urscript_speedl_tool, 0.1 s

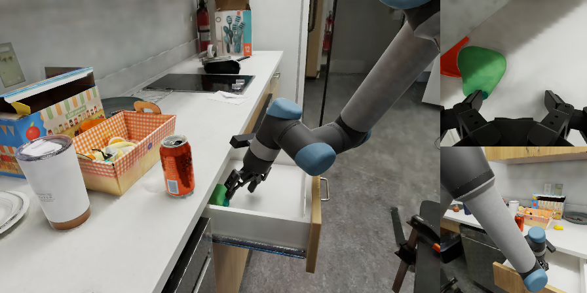R 32 511 667, -39 92 10, 74 24 63, 85. Camera 381, -2 47 88, 100 5 0

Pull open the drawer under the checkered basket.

speedl(in_tool([-0.053, 0.065, -0.117, -0.33, -0.34, 0.37]), a=5)
rq_move(1)
